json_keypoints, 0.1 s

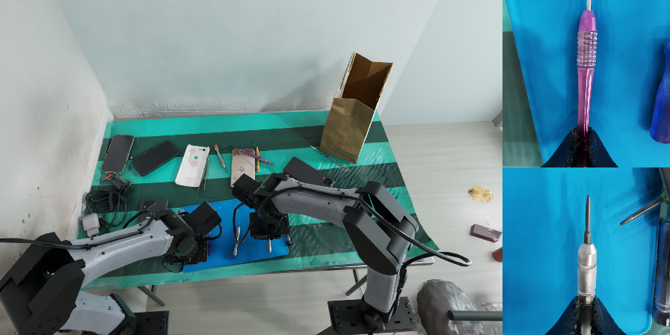R 216 -64 28, -1 -2 -100, 0 -100 2, 9. L 172 153 20, 13 3 -99, -1 -100 -3, 8. Camera -109 5 864, 56 -3 -83, -6 -100 0
{"right": {"points": [216.9, -61.2, 148.2, 215.6, -49.4, 27.9, 215.5, -78.2, 28.6]}, "left": {"points": [156.7, 148.9, 139.1, 172.1, 138.7, 19.7, 172.4, 166.4, 20.6]}}

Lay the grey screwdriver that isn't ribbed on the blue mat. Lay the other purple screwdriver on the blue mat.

{"right": {"points": [214.1, -55.1, 143.4, 213.7, -45.7, 23.4, 213.7, -65.7, 23.5]}, "left": {"points": [160.8, 148.9, 143.0, 183.5, 140.4, 25.0, 183.5, 160.4, 25.3]}}
